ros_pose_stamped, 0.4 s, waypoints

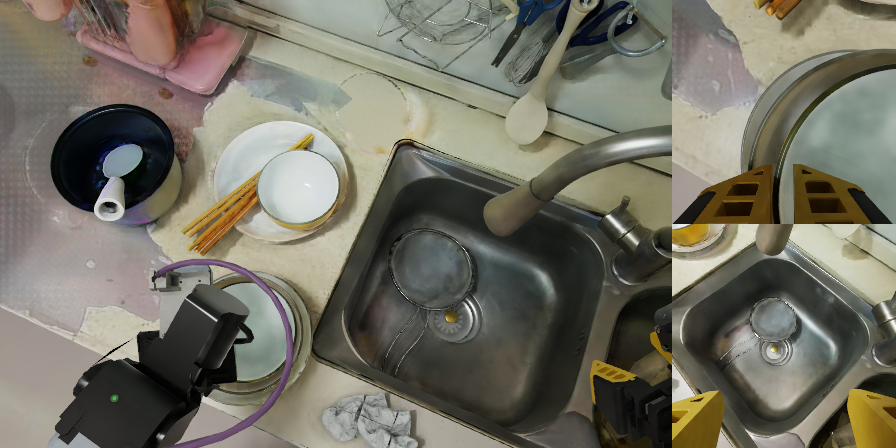R 166 -276 224, 64 32 -70, 45 -89 0, 63. L 183 193 100, 47 12 -88, 15 -99 -5, 7. Camera 69 22 809, 35 1 -94, 6 -100 1
right_pose: {position: {x: 0.1655, y: -0.2762, z: 0.2240}, orientation: {x: -0.897, y: -0.214, z: -0.376, w: 0.091}}
right_gripper: {position: 0.0633}
left_pose: {position: {x: 0.1831, y: 0.1928, z: 0.0995}, orientation: {x: -0.966, y: -0.065, z: -0.245, w: 0.044}}
left_gripper: {position: 0.0069}

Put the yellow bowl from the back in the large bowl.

right_pose: {position: {x: 0.1655, y: -0.2762, z: 0.2240}, orientation: {x: -0.897, y: -0.214, z: -0.377, w: 0.090}}
right_gripper: {position: 0.0638}
left_pose: {position: {x: 0.1823, y: 0.1925, z: 0.0976}, orientation: {x: -0.967, y: -0.061, z: -0.243, w: 0.043}}
left_gripper: {position: 0.0000}
